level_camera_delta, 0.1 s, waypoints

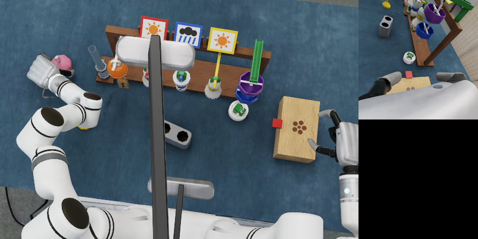R 355 1116 277, -64 57 51, 34 -39 86, 60, tips -4 83 137, -15 134 153, -14 79 81, -30 80 71, -46 83 61. L -381 1331 536, 30 77 57, -89 0 46, 78, tips 4 72 140, 17 144 150, 18 80 81, 34 81 71, 54 79 71. Camera 1354, 0 97 26, 100 0 0

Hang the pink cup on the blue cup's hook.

R500501500500500501498t500500500i500500500 L504506504501500499496t500500500i500500500
